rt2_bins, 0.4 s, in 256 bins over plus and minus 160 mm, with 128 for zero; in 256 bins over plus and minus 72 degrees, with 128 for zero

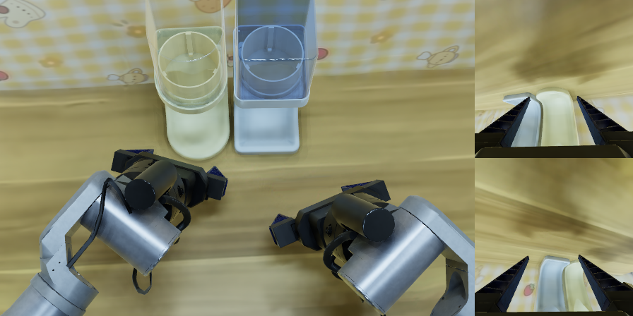R 402 -165 64, 36 13 -92, -29 96 2, 103. L 498 23 41, 45 -20 -87, 39 92 -1, 100. Camera 184 -25 1022, 30 -4 -95, -12 -99 0

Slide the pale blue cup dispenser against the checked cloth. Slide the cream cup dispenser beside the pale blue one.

0 128 128 128 128 128 128 0 103 166 152 126 129 114 1
